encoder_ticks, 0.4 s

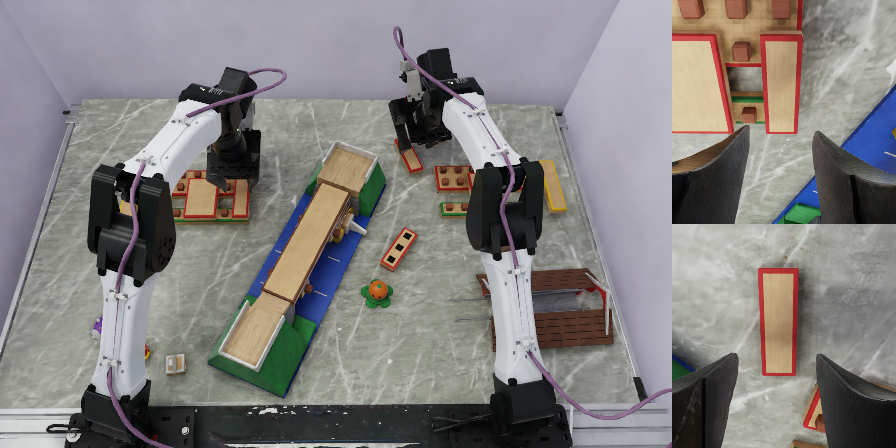R joints 9 146 134 -50 -4 -5, 572 -200 60, 47 15 -87, 28 -96 -1, 57. L joints -19 130 115 -63 -3 -17, 451 161 82, 26 -2 -97, -1 -100 2, 46. Camera -189 9 974, 52 -4 -85, -2 -100 3
2154,3708,3572,1475,2005,1990,57,1826,3527,3359,1331,2009,1850,46

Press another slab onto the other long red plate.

2157,3707,3566,1485,2012,1990,58,1826,3527,3359,1331,2009,1850,46
